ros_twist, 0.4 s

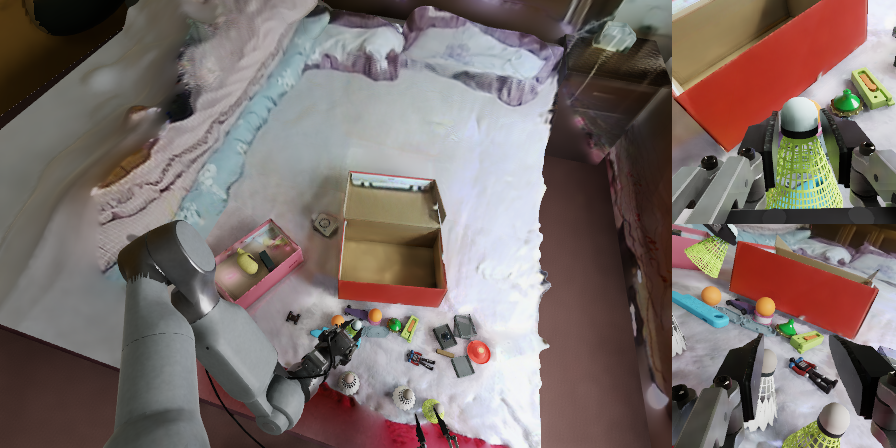R 250 -118 148, 86 50 -14, 51 -81 28, 45. L 398 94 169, 80 -31 -52, -45 -88 -16, 27. Camera 105 58 1078, 53 16 -83, 29 -96 0

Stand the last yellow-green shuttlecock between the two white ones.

right_twist: {linear: {x: 0.000, y: 0.000, z: 0.000}, angular: {x: 0.00, y: 0.00, z: 0.00}}
right_gripper: {position: 0.045}
left_twist: {linear: {x: -0.078, y: -0.118, z: -0.021}, angular: {x: -0.57, y: -0.64, z: 0.31}}
left_gripper: {position: 0.023}
